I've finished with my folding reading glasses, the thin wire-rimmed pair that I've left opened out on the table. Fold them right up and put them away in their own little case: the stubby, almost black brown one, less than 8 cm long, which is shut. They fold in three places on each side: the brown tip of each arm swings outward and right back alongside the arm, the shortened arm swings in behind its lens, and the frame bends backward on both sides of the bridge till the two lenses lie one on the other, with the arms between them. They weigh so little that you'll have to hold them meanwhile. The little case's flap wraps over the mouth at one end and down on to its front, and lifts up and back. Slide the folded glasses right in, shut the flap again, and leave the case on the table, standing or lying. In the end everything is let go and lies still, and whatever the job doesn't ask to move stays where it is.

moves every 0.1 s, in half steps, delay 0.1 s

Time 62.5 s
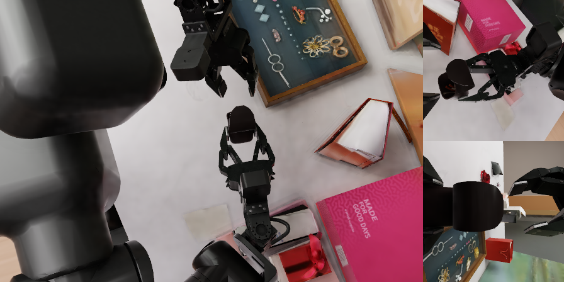C579 R511755308485523596599499515049e458714202 L510730317530579446409540509054e439682411

R503500499500492500490 L504488495487480527500
R501500498499492502490 L506490495487480527505
R500500500498494499490 L506490495485480527505
L504492495485478527506
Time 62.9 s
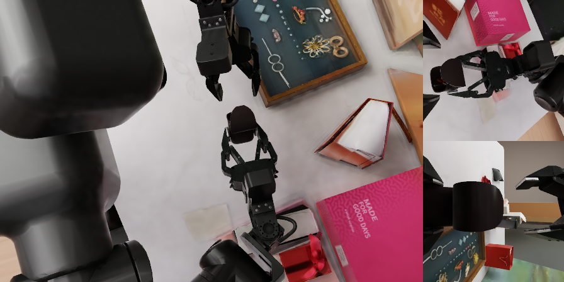C579 R512755308480524595598499521049e460715203 L510728316521579442402520492057e442686408

L506492495487478527500
L507498490491486516500
L509504486496494505500
L502508486498496506500
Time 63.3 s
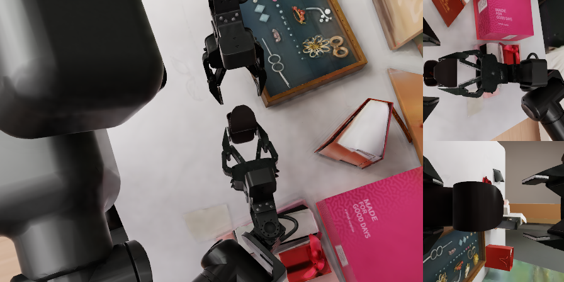C579 R512755308480524595598499521049e461715203 L511728314516577438402504480061e445691404

L502508486
L504506489497498503500
L504506489497498503500e503518484
L504508489499496504500
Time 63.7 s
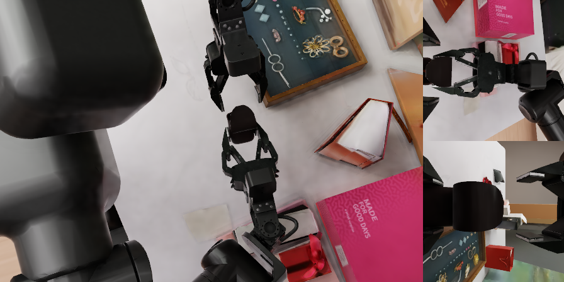C579 R512755308480524595598499521049e461715203 L511729311515577438402501478062e446693402

L501504492
hold
hold
hold
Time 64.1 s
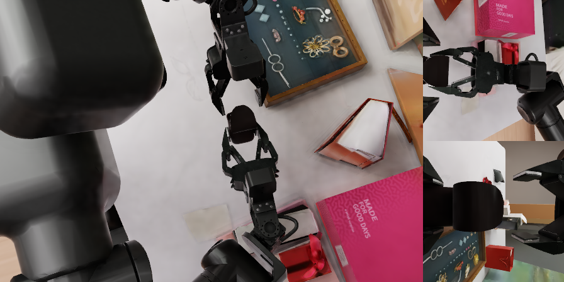C579 R512755308480524595598499521049e461715203 L511730310514577438403499477062e447696399

L505520485
L508540469499502497500
L504548461
L503546465
L503536471499500502495
